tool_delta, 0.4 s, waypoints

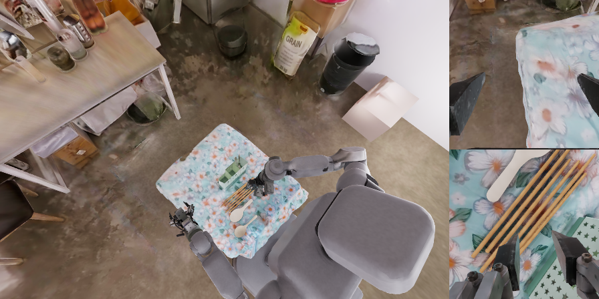R 138 1269 300, -32 94 -7, -95 -32 2, 35. L -255 1241 194, -54 59 60, 77 4 64, 88. Camera 1392, 0 92 39, 100 0 0

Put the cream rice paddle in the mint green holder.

R536476538501523546501
